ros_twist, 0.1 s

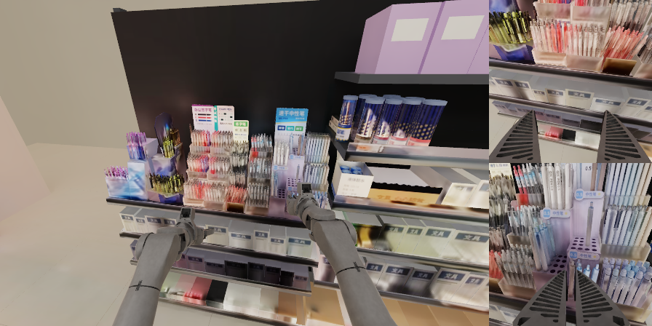R 619 -193 151, 92 0 -39, 0 -100 0, 14. L 533 221 44, 77 -1 -64, -1 -100 0, 119. Base. Camera -108 23 678, 90 -1 -44, -1 -100 -1

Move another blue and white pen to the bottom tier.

right_twist: {linear: {x: 0.045, y: 0.002, z: -0.011}, angular: {x: -0.01, y: 0.05, z: 0.01}}
right_gripper: {position: 0.014}
left_twist: {linear: {x: 0.000, y: 0.000, z: 0.000}, angular: {x: 0.00, y: 0.00, z: 0.00}}
left_gripper: {position: 0.119}
cmd_vel: {linear: {x: 0.000, y: 0.000}, angular: {z: 0.00}}
